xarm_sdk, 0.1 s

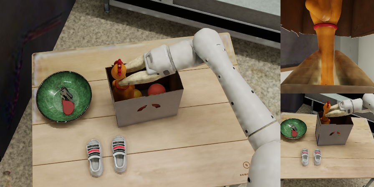R 674 18 267, -3 95 -32, -100 -3 -1, 31. Camera 199 44 1253, 38 -7 -92, -18 -98 0
arm.set_servo_cartesian([673.8, 17.9, 267.2, -178.7, 71.3, -87.1])
arm.set_gripper_position(175)

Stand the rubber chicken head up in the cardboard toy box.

arm.set_servo_cartesian([673.8, 18.1, 262.1, -177.4, 71.2, -85.8])
arm.set_gripper_position(396)
